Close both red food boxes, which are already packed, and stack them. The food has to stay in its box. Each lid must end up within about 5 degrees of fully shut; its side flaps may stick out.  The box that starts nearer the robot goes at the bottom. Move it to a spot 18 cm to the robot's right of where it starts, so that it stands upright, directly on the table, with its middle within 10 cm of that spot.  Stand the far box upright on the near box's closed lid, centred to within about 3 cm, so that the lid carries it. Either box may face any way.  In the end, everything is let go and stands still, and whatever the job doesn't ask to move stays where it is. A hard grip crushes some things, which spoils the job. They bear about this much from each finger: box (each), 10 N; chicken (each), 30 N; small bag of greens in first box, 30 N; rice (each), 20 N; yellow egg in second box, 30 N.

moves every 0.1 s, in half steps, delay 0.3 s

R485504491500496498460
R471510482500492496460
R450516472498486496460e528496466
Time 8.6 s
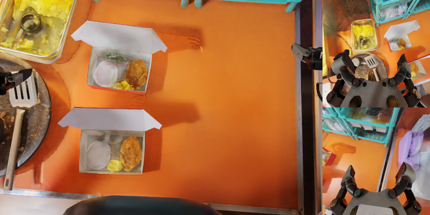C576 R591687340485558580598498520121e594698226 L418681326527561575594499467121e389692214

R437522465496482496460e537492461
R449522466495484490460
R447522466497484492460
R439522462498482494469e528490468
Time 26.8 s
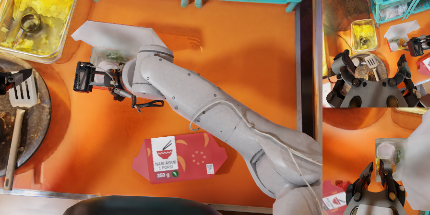C576 R468729324453586518510485598017e562669265 L418681326527561575594499467121e389692214

hold
R500516502
R502532502
R504542500
R504538498
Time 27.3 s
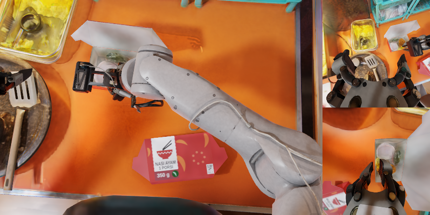C576 R468730325453586519510484598017e562670265 L418681326527561575594499467121e389692214

R502530498
R502522498
R500520496
R500518498502500500500
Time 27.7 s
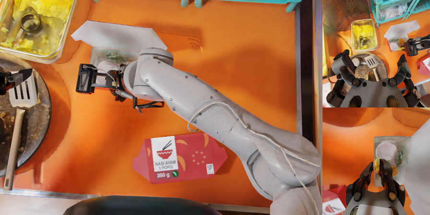C576 R469736326453586519510484598017e561671264 L418681326527561575594499467121e389692214

R502520496
R502520498
R504520498
R504514498
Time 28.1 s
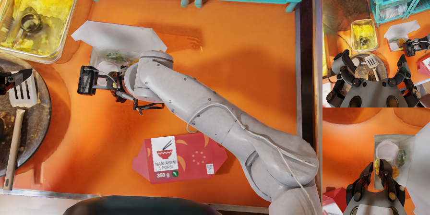C576 R468739326453586520510483598017e560672264 L418681326527561575594499467121e389692214

R500508496498500500488
R500506498498500500488
R500504498498500500494
R500504498
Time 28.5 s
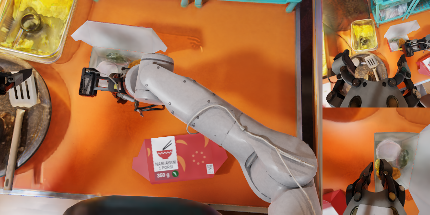C576 R469741326453586520510483598011e560673263 L418681326527561575594499467121e389692214

R500504498
R500502498
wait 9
R504488494
R507472489
R513444489502498500500
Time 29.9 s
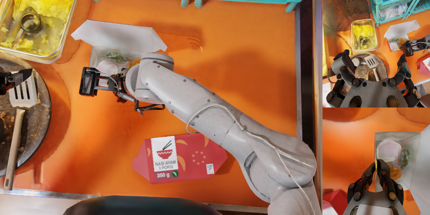C576 R469741326453586519510484598004e561673263 L418681326527561575594499467121e389692214

R516420493504496502500
R521412486504496504500
R529418480504496504500
R538440469504494502500
